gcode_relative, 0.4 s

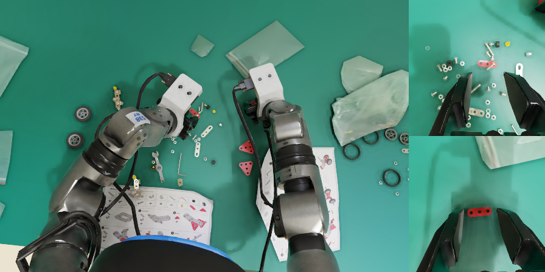R 407 -75 12, 50 29 -82, 48 -88 -1, 38. L 349 65 39, 48 -28 -83, -49 -87 1, 37. Camera 107 -7 723, 28 4 -96, 15 -99 0

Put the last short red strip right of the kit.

T1 G91 G1 X0.0 Y0.4 Z4.8 A0.0 B-0.1 C0.1 S38.4
T2 G91 G1 X2.0 Y-1.1 Z-1.5 A0.0 B0.0 C0.0 S36.7
